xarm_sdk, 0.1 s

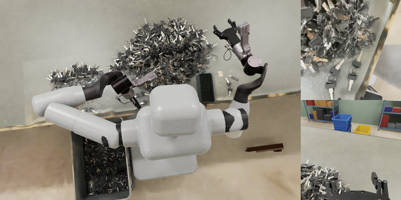R 466 -321 248, 93 28 -24, 29 -96 2, 71. L 179 139 53, -16 -19 -97, -88 -42 23, 41. Camera -52 95 1350, 18 -3 -98, -12 -99 0
right.set_servo_cartesian([466.4, -321.5, 248.5, 174.8, -76.0, 22.0])
right.set_gripper_position(850)
left.set_servo_cartesian([179.2, 139.4, 52.9, 166.7, -5.6, -62.8])
left.set_gripper_position(494)

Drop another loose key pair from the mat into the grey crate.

left.set_servo_cartesian([178.3, 132.0, 51.0, 168.3, -4.9, -65.6])
left.set_gripper_position(492)
